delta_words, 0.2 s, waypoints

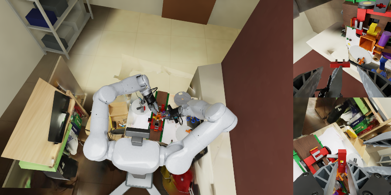R 140 1145 465, -74 67 4, -48 -57 67, 13. L 105 1127 494, 48 57 -66, 25 64 73, 61. Camera 1355, 2 88 48, 100 -2 0

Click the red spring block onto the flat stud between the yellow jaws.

R left 2 up 3 away 3 tipleft 1 close 13 L right 0 tipaway 0 open 1
